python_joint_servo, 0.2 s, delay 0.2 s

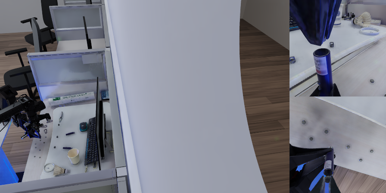R joints 40 129 132 -92 1 18, 333 -21 148, -2 0 -100, 38 -93 0, 7. L joints -43 119 31 85 0 2, 329 -16 81, 71 -70 -8, -70 -71 1, 12. Camera 874 -1278 1305, 13 79 -60, 99 -16 0
right.servo_j([0.704, 2.244, 2.298, -1.598, 0.012, 0.318])
right.gripper.move(0.007)
left.servo_j([-0.745, 2.070, 0.539, 1.482, 0.008, 0.043])
left.gripper.move(0.012)

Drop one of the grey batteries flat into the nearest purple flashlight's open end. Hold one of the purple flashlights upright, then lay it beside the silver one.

right.servo_j([0.701, 2.224, 2.235, -1.549, 0.009, 0.316])
right.gripper.move(0.000)
left.servo_j([-0.745, 2.071, 0.538, 1.484, 0.006, 0.043])
left.gripper.move(0.000)
